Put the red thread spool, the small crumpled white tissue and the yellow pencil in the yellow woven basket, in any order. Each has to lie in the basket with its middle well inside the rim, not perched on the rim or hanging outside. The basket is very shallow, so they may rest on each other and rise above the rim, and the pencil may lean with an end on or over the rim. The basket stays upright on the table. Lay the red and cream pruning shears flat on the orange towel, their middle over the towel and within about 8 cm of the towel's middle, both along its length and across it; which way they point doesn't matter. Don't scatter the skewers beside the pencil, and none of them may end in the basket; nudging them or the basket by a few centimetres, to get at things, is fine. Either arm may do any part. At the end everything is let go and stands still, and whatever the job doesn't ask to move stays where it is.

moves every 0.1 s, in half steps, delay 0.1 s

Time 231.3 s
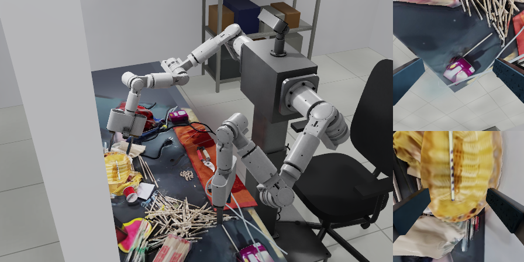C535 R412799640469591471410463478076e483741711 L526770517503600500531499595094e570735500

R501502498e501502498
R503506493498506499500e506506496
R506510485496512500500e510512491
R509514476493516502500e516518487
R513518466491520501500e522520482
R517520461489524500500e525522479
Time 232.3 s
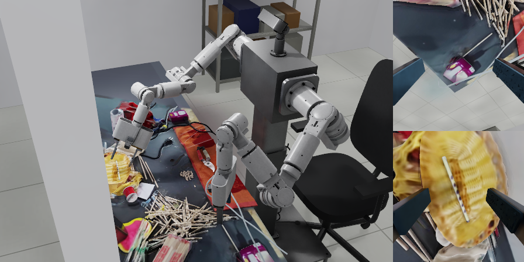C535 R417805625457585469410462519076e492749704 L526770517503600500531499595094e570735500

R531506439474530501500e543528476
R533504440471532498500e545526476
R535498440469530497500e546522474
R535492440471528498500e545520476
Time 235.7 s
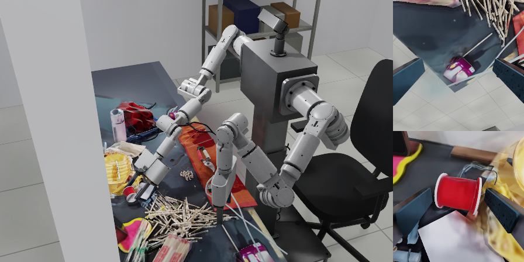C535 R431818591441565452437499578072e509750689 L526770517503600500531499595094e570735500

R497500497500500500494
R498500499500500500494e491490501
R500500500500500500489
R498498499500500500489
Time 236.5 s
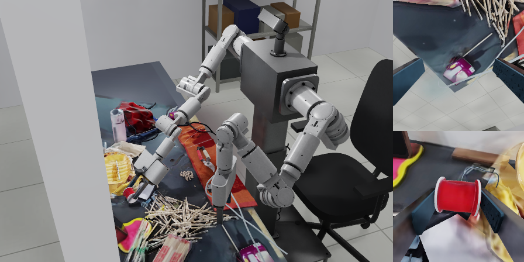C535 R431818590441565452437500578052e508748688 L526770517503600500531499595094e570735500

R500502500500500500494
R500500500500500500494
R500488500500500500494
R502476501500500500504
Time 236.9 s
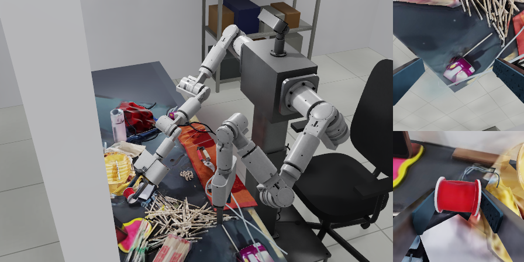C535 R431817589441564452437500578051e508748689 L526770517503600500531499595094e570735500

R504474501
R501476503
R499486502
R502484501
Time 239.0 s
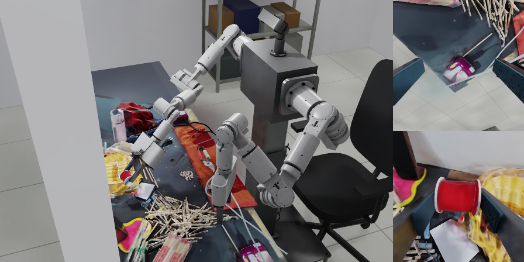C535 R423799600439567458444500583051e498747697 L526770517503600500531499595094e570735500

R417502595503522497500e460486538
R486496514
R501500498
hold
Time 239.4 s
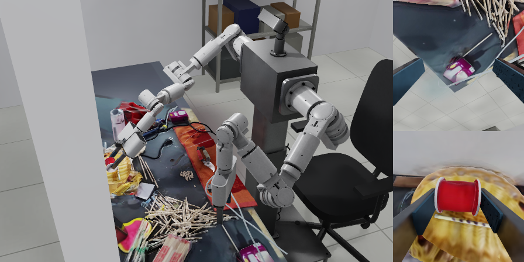C535 R406800619435570470457499590051e489744705 L526770517503600500531499595094e570735500

hold
R500510500
R500524500
R500530500
R500522500
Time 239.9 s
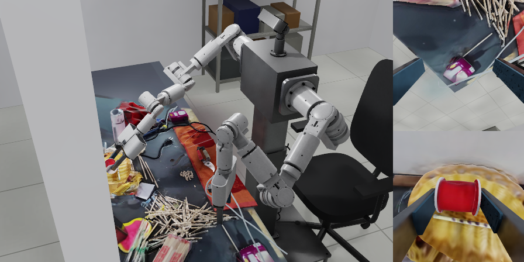C535 R406804619435570470457499590051e490745705 L526770517503600500531499595094e570735500

R500522500
R500526500
R502518501
R500510500
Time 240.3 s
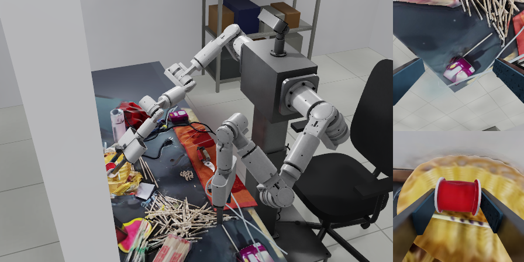C535 R406808619435570470457499590051e491746704 L526770517503600500531499595094e570735500

R500504500500500500514
R500500500500500500514
R500500500500500500507
hold
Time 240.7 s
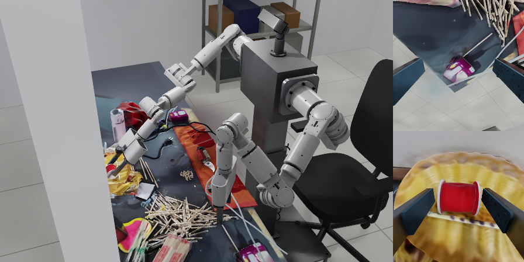C535 R406809619435570470457499590064e491746704 L526770517503600500531499595094e570735500

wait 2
R506490502
R511480506
R510478508
R510478508
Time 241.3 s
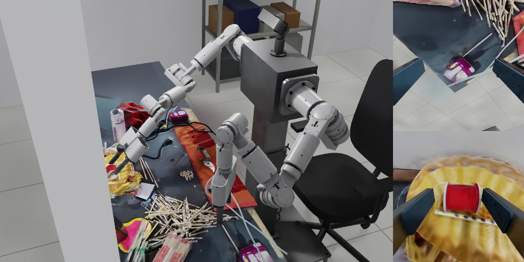C535 R408805619435569469457499590064e490747706 L526770517503600500531499595094e570735500

R512476507
R509486505
R507486505
R511480506
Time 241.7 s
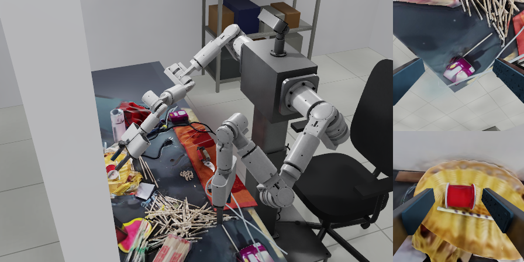C535 R411801620435569469457499590064e489748708 L526770517503600500531499595094e570735500

R513478505
R511478506
R509480505e489494513
R505490504e490494509
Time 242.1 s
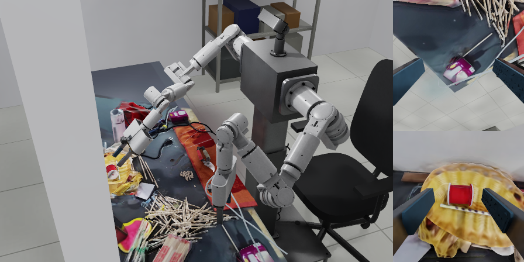C535 R414797621435570470457499590064e488748710 L526770517503600500531499595094e570735500

hold
hold
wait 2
R502506505e501504503
R512520519504508501500e505510504
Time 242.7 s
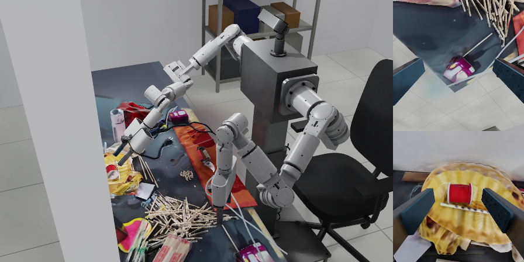C535 R413796622435569469457499590064e488748711 L526770517503600500531499595094e570735500

R523534534507516503500e513518500
R532542546509520505500e518528503
R537540556505526508500e521532506
R539534562503528514500e525536507
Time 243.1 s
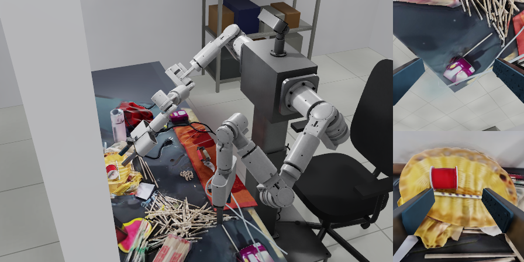C535 R418803631429568482470494595064e490752712 L526770517503600500531499595094e570735500

R541524562502528518500e528536506
R544510555497528520500e528534504
R543500546492524521500e526530505
R537494537491520518500e521526506
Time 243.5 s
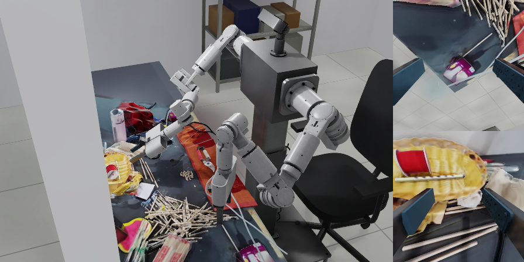C535 R427807644418558498493493600064e496759713 L526770517503600500531499595094e570735500

R528490528491514514500e518518504
R516494514493508508500e509512503
R506498507e504504500
hold
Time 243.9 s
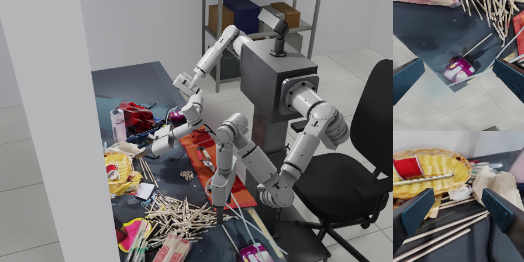C535 R432806648414550502502499600064e499763714 L526770517503600500531499595094e570735500

hold
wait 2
R498512499501498503495
R494524500501498503495
R496528500499498502494
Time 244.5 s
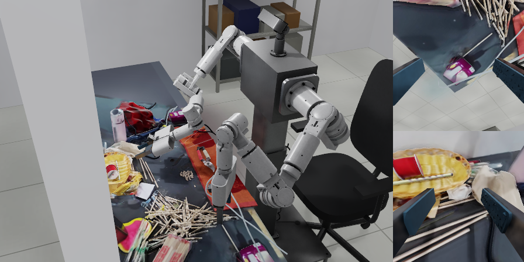C535 R432808649413549502502499600061e499764714 L526770517503600500531499595094e570735500

R496526500499496502495
R496528500
R496516500
R492512499499498502500
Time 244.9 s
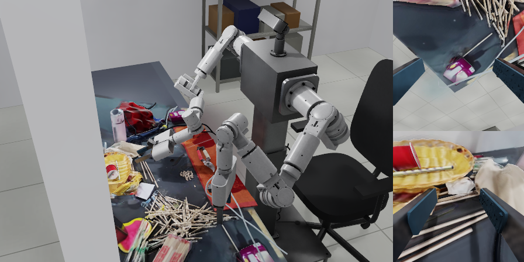C535 R431813648413549501500499600057e500765715 L526770517503600500531499595094e570735500

R483518500
R481520499
R482520502502498501500
R483520500
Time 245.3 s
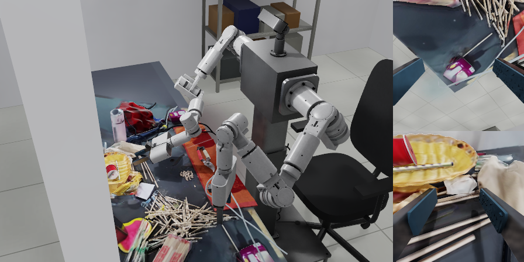C535 R428816648412548499499499600057e501765715 L526770517503600500531499595094e570735500

R481520499499498502500
R485514499
R483508500
R477506500
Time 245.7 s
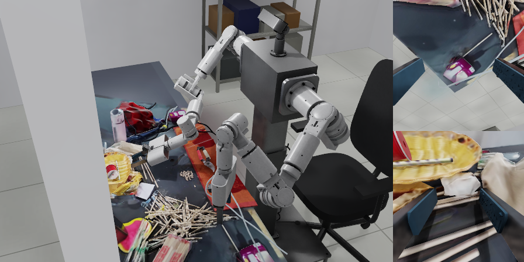C535 R424821648412547498497499600057e501765715 L526770517503600500531499595094e570735500

R475508499
R482504497
R490500498
R492500499
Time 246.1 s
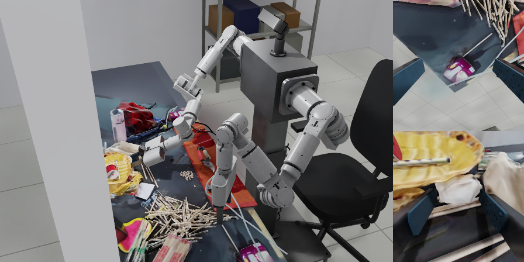C535 R419822649412547499498499600057e500764714 L526770517503600500531499595094e570735500

R494500500500500500495
R498500499500500500495
R500500500500500500491
R500500500500500500491
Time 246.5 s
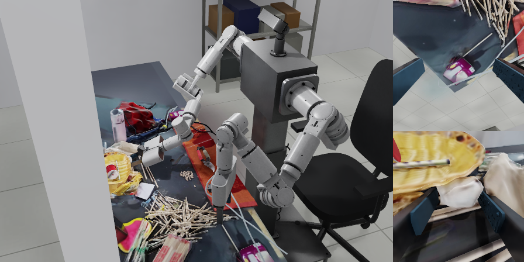C535 R418822649412547499498499600050e500764714 L526770517503600500531499595094e570735500

R500500500500500500491
R500500500500500500491
R500500500500500500491
R500500500500500500491
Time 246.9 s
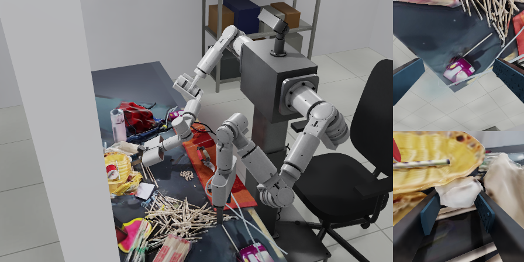C535 R418822649412547499498499600038e500764714 L526770517503600500531499595094e570735500

R500500500500500500491
R500500500500500500491
R500500500500500500491
R500500500500500500495
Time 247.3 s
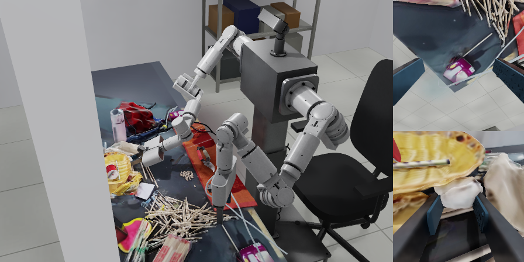C535 R418822649412547499498499600033e500764714 L526770517503600500531499595094e570735500

R500500500500500500495
R513498500500500500495
R523496500500500500506
R525498501
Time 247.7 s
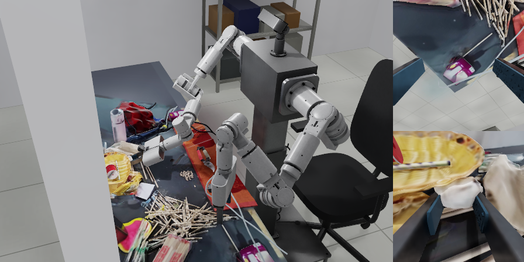C535 R420821648412547498498499600033e500764715 L526770517503600500531499595094e570735500

R523500500
R523496502
R525492503
R525492501
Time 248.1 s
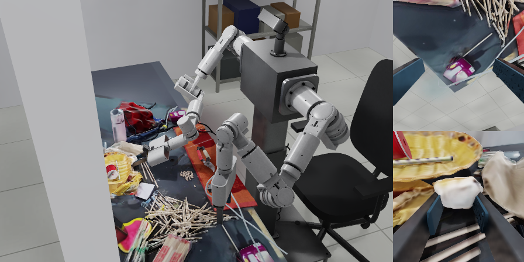C535 R426820648412547498498500600033e501766715 L526770517503600500531499595094e570735500

R525492501
R525492501
R521494501
R510486502
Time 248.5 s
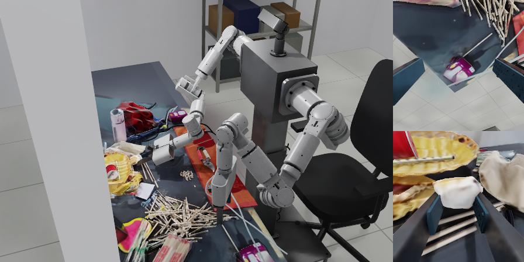C535 R431818648412547498498500600033e502767716 L526770517503600500531499595094e570735500

R502476501
R500472500
R500472500
R500472500
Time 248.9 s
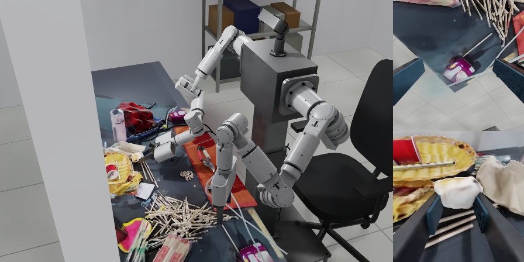C535 R432813648412547498497500600033e501766717 L526770517503600500531499595094e570735500

R500476500
R499476502
R499474502
R500474500
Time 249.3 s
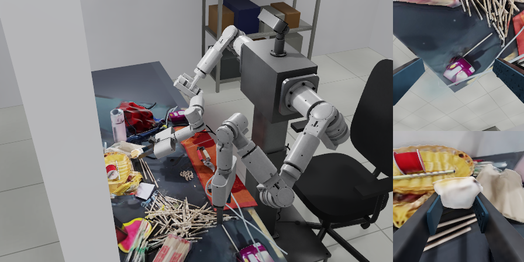C535 R432808648412547498497500600033e499765717 L526770517503600500531499595094e570735500

R500484500
R500494500
hold
hold
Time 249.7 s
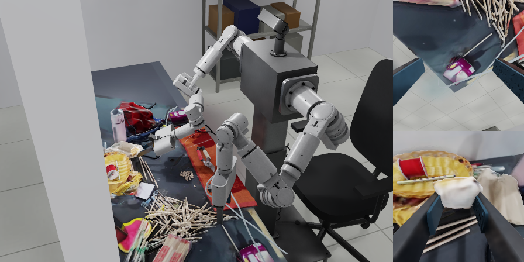C535 R432805648412547498497500600033e497763717 L526770517503600500531499595094e570735500

hold
R487502495501496498500e493494502
R455508477503488497500e480480501
R418512463507484494500e467464496
R398510458503480493500e459454495
R398498460498480493500e457450501
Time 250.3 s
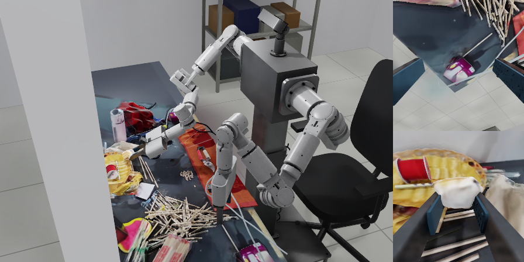C535 R418808641415551489485497599033e492758717 L526770517503600500531499595094e570735500

R411488469496486494500e466456500
R441486482495492496500e479470499
R479492494e491488501
R496496499
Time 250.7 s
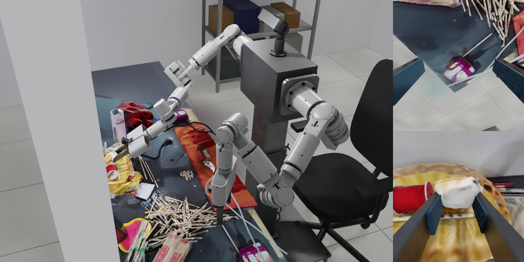C535 R405805637417553482478500598033e487751717 L526770517503600500531499595094e570735500

hold
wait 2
R500512500
R500524500
R500526500
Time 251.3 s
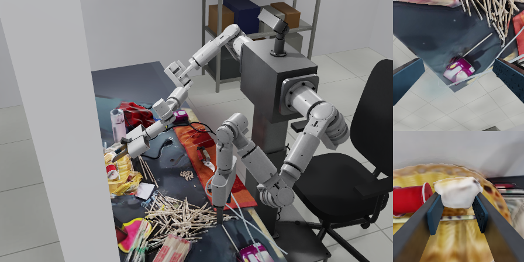C535 R403808638417553483479499598033e487751717 L526770517503600500531499595094e570735500

R500522500
R503520499
R501512498
R500508500
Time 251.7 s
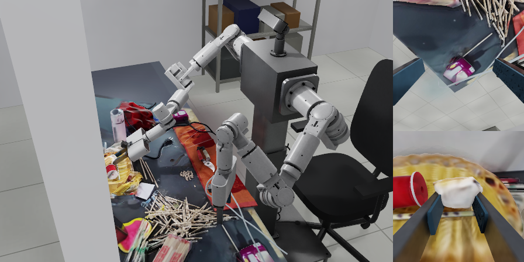C535 R403812638417553482479499598033e488753716 L526770517503600500531499595094e570735500

R500504500499500502516
R500502500500500500516
R500500500500500500508
hold
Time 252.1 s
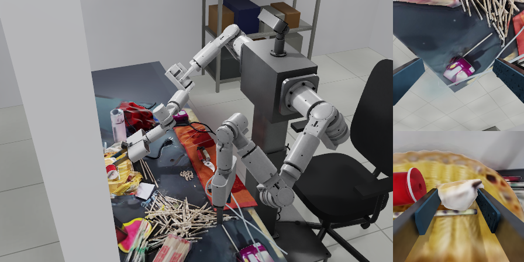C535 R404812638417553482479499598048e489753716 L526770517503600500531499595094e570735500

hold
hold
R508490501
R516480502
R515480506
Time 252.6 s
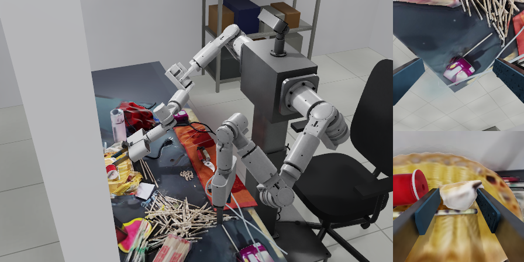C535 R406810637417553481478500598048e488753717 L526770517503600500531499595094e570735500

R513484505
R513484505
R516482504
R516480504
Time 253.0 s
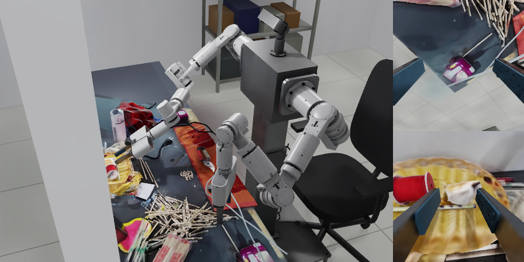C535 R409807638417553482478500598048e488753719 L526770517503600500531499595094e570735500

R509488503
R504496501
hold
hold
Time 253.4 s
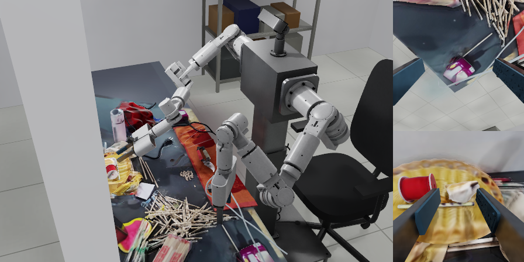C535 R411805638417553482478500598048e487753720 L526770517503600500531499595094e570735500

hold
R502494505500500496500e493496506
R511478515500498489500e478484524
R526458529502494484500e464470544
R544446538504490478500e457462557
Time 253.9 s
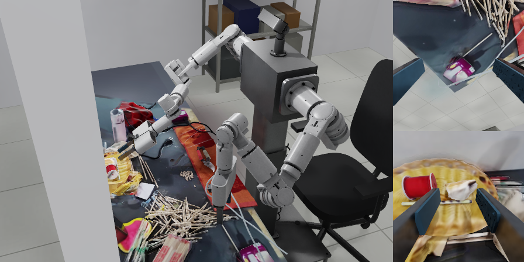C535 R413802640421558480477501597048e484751724 L526770517503600500531499595094e570735500

R557444543507484477500e461458560
R558454539509482482500e468462552
R540470530507488488500e481474533
R515488512502496494500e493490512
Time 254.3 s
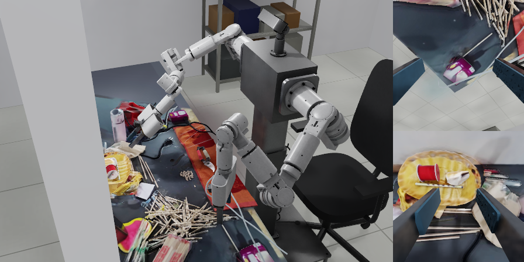C535 R425791648433570476466500594048e477743735 L526770517503600500531499595094e570735500

hold
hold
hold
hold
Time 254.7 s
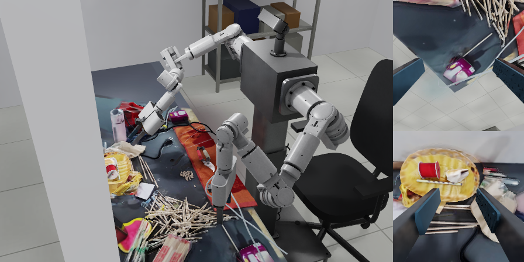C535 R426791649434571475465500594048e476742736 L526770517503600500531499595094e570735500

hold
hold
hold
hold
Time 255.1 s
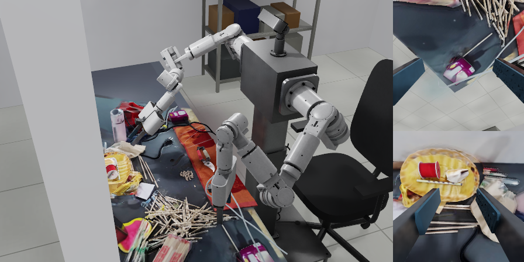C535 R426791649434571475465500594048e476742736 L526770517503600500531499595094e570735500

hold
hold
hold
hold
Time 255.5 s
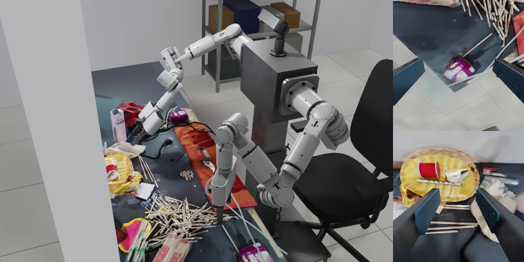C535 R426791649434571475465500594048e476742736 L526770517503600500531499595094e570735500

hold
hold
hold
hold
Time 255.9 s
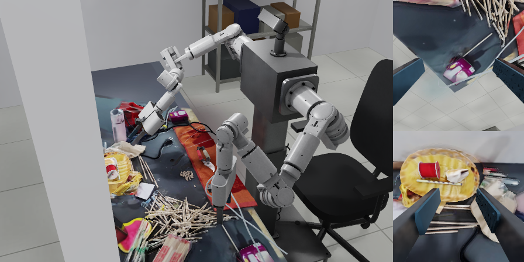C535 R426791649434571475465500594048e476742736 L526770517503600500531499595094e570735500

done
